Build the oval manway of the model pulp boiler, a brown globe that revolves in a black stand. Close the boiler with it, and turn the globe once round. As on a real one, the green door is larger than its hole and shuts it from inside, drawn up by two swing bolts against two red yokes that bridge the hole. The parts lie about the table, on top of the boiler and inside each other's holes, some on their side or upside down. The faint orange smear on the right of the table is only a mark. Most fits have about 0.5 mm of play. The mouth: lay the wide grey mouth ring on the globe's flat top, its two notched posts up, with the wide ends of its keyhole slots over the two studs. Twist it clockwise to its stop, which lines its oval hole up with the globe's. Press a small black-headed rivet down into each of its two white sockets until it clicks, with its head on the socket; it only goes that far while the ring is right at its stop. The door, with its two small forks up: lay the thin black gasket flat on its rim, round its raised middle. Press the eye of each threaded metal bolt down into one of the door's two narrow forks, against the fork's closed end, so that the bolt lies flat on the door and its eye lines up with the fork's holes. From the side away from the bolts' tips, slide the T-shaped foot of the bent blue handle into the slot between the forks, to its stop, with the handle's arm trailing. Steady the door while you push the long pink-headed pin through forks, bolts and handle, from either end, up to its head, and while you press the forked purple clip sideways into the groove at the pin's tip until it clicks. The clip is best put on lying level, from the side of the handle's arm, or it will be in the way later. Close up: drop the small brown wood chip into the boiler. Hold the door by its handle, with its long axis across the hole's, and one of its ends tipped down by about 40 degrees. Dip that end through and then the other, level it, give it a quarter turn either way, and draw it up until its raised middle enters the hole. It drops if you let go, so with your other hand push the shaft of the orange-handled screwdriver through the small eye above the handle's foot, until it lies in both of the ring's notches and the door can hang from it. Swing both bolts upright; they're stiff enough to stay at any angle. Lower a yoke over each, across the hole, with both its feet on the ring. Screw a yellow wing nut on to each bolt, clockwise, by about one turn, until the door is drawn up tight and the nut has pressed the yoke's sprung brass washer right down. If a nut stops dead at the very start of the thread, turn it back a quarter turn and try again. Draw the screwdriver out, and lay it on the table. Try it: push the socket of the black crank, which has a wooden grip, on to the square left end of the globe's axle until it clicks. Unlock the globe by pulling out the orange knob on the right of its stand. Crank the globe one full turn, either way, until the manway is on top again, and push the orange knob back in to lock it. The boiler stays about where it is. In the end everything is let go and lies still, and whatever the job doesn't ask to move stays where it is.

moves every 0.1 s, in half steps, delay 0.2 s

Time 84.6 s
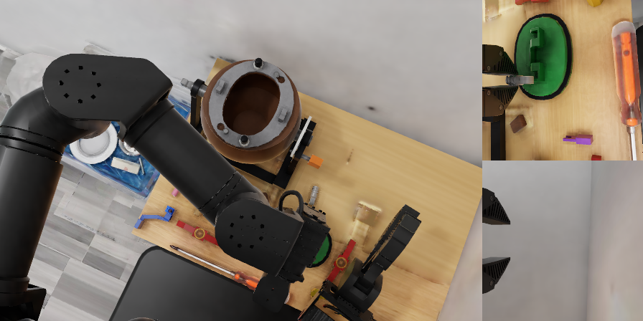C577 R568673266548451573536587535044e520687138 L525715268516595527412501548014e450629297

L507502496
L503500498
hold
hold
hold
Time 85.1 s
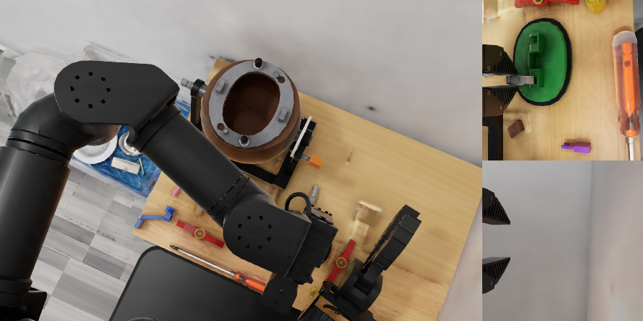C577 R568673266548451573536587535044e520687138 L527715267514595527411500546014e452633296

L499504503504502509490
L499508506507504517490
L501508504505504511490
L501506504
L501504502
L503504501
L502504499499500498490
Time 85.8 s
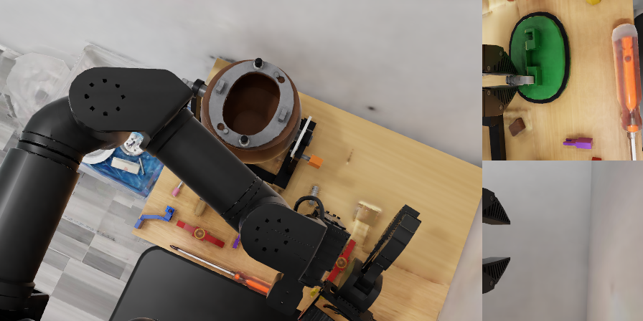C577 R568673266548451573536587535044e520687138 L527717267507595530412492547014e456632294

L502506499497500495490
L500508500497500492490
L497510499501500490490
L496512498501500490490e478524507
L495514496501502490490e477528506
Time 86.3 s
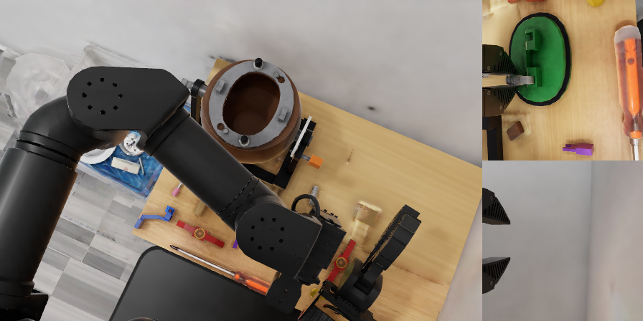C577 R568673266548451573536587535044e520687138 L528718268512595529412496547014e455633295

L493510497
L495504496
hold
hold
hold
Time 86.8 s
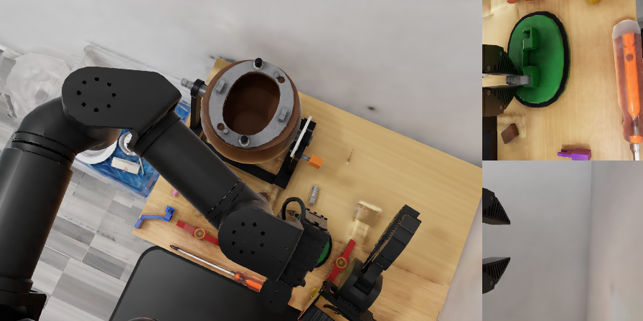C577 R568673266548451573536587535044e520687138 L527720268517594530412501548014e451637296

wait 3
L497502499499500503514
L497502499501500502507
L500500500500500500505
hold
L500474500
L501450502
L480454513484502498500
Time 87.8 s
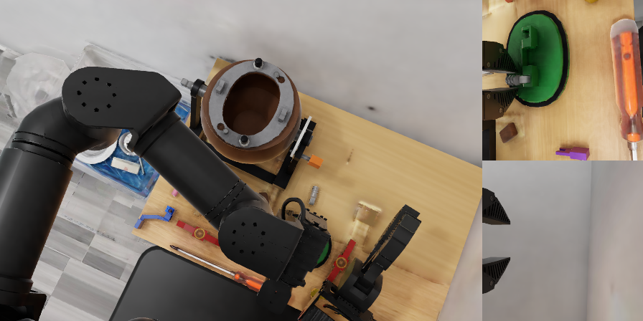C577 R568673266548451573536587535044e520687138 L527720267516594529412500548020e451637296

L452474522468504500500
L439482534464502500500
L441482530463504498500
L468488524479502497500
L467490522486500500500
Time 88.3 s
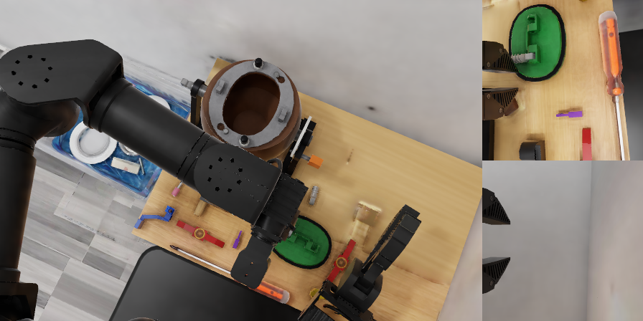C577 R568673266548451573536587535044e520687138 L516713270515599506414511550020e434634301

L446490512478504500500
L440490526478500500500
L439492517488500501500
L435494507496500501500e439482495
L431494501497500502500e437480492
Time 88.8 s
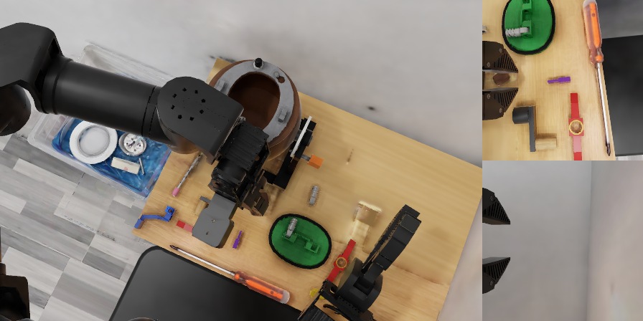C577 R568673266548451573536587535044e520687138 L504711273515598487415519549020e418633302

L453496502
L453498498506500501500
L440498492513500501500
L429500488514500503500
L453498488508500502500
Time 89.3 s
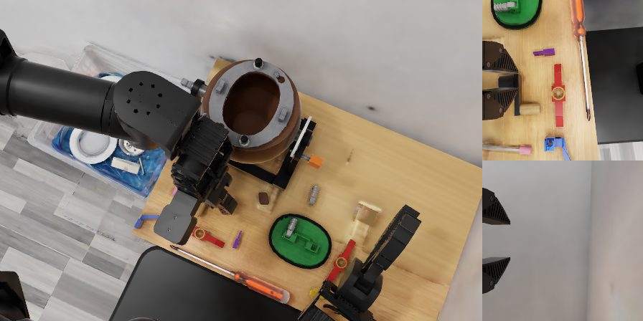C577 R568673266548451573536587535044e520687138 L489710274514598486414519548020e404631300

L453498491508500502500
L441500494514500503500
L429500488516498502500
L454498490510500501500
L453498488508500502500
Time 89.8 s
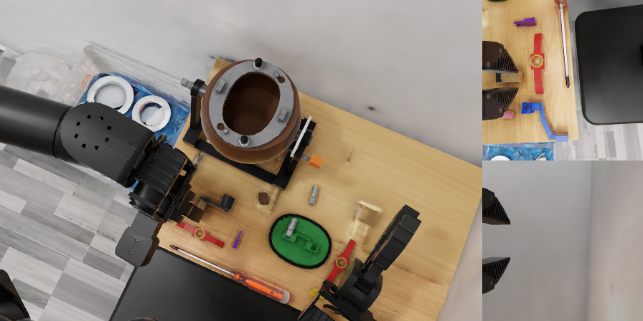C577 R568673266548451573536587535044e520687138 L472711271511599498414511549020e389630294

L441500494514498503500
L436500488512498504500
L453500488508500502500
L463506491507500500500
L467512493506500501500
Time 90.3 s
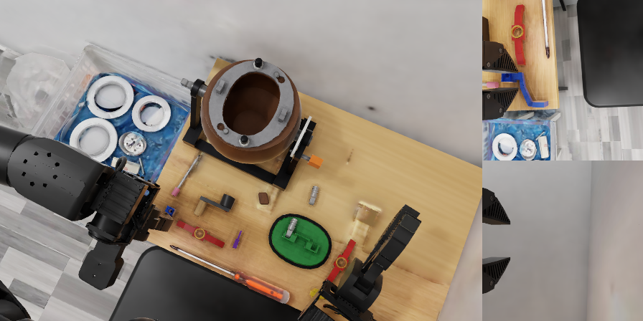C577 R568673266548451573536587535044e520687138 L458711269509599508413504549020e376631286

L471512493504500502500
L478508496506500501500
L483506497
L486506497
L487506499503498501500
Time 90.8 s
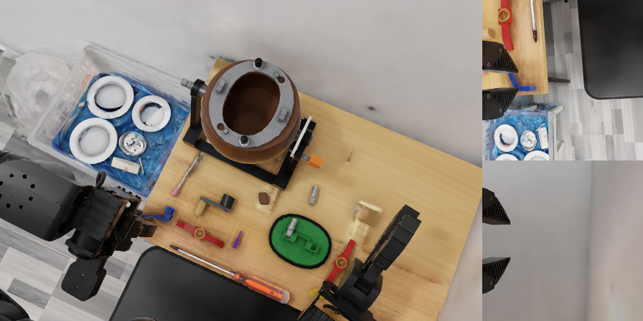C577 R568673266548451573536587535044e520687138 L451713267509599513413501549020e369632279

L487506499
L487504499503500501500
L488504501
L494502499
hold
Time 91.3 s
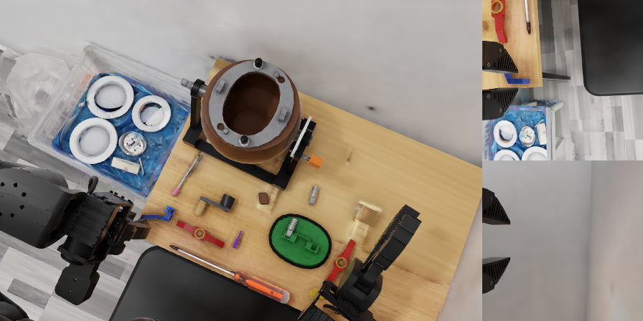C577 R568673266548451573536587535044e520687138 L448714267508599515413500549020e366633276

hold
hold
R500500500500500500482
R500500500500500500482
R500500500500500500486
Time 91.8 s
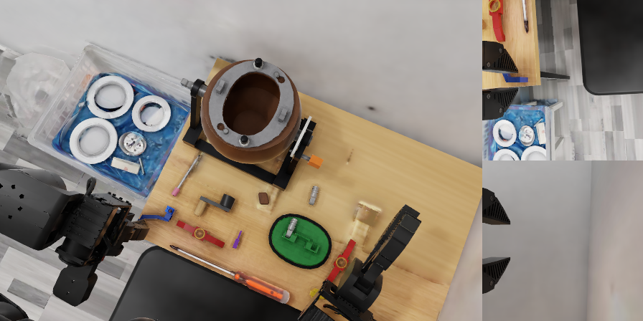C577 R568673266548451573536587535042e520687138 L447715267508599515413500549020e365633275

R500500500500500500494
hold
hold
hold
hold
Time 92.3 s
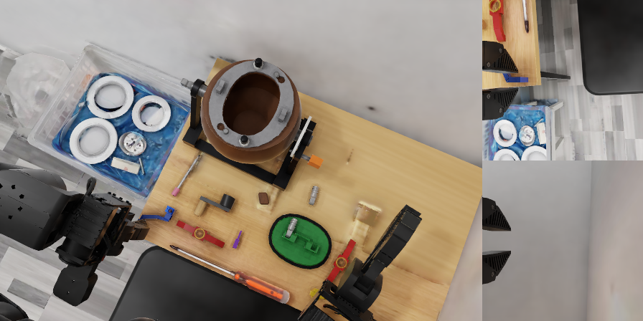C577 R568673266548451573536587535027e521688139 L447715267508599515413500549020e365633275

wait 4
R482440519509492489500e509508510
R436308548528476467500e530520533
R396214543540468449500e546530554
R407258512535476455500e541524547
R457388497517490479500e520510523
R492474498504498495500
hold
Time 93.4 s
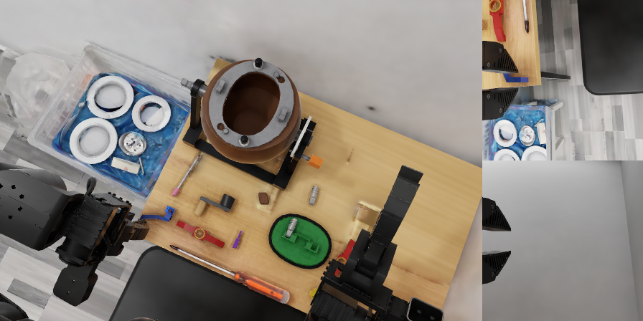C577 R550629272517426566549564559027e527692146 L447715267508599515413500549020e365633275

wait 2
R496496501502500496500e503502505
R482486502509498492500e510506518
R463470506516496484500e519514535
R440458507525494476500e530518555
R418450504534490468500e537520574
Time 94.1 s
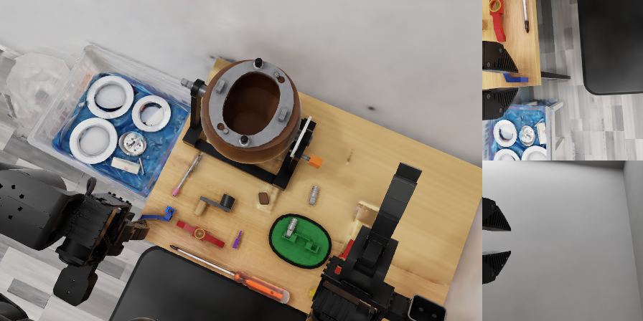C577 R547625272512422562552558563027e529693150 L447715267508599515413500549020e365633275

R396448503538488460500e545518588
R378450495544488454500e551512601
R360462486550484445500e556504612
R347480477552482438500e560492618
R346506471554484433500e563480619
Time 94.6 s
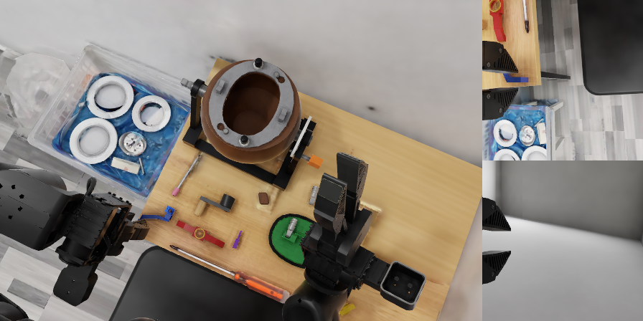C577 R522614271477408532558514580027e539696169 L447715267508599515413500549020e365633275

R348536467555482427500e564468621
R363566469555482424500e563454619
R387592475554482423500e560444611
R416614486550484420500e556436602
R450626500547486423500e551430591
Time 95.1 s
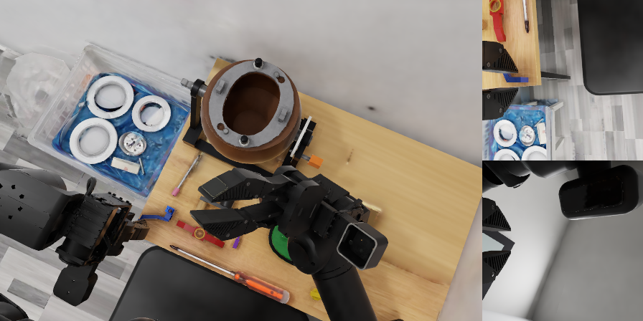C577 R485623262424437484531443576027e554689197 L447715267508599515413500549020e365633275

R482626512543488428500e546428580
R508618523536490432500e537430566
R529604529532492440500e533434553
R536582529524494450500e525444541
R534558525516498463500e519458528
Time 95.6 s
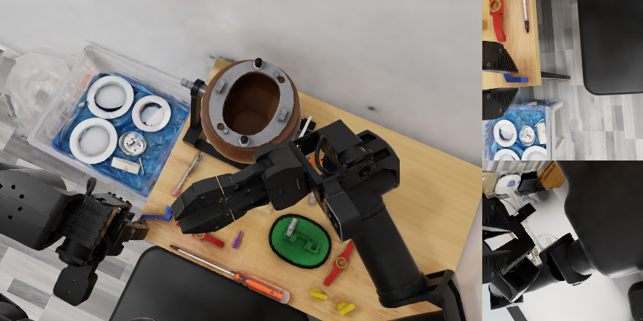C577 R478655263408506462474416548027e565674216 L447715267508599515413500549020e365633275

R523532516510498479500e511474517
R510514508504498492500e503488508
R501504502
hold
hold
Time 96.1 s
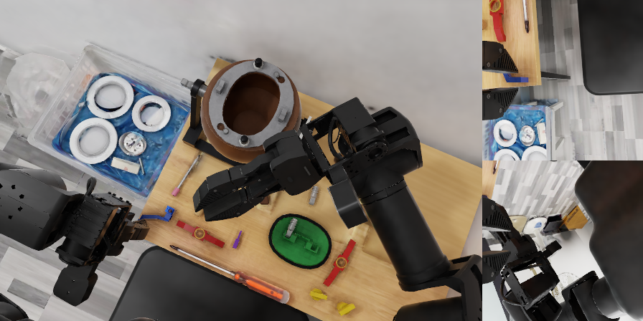C577 R483665267413530462455419539027e569665222 L447715267508599515413500549020e365633275

hold
R496500498501498497500e502496503
R486500493502496492500e504486509
R471502486504492485500e505474518
R459508479507490478500e506462527
R452518472509488470500e508448533
R452530465511486463500e508436538
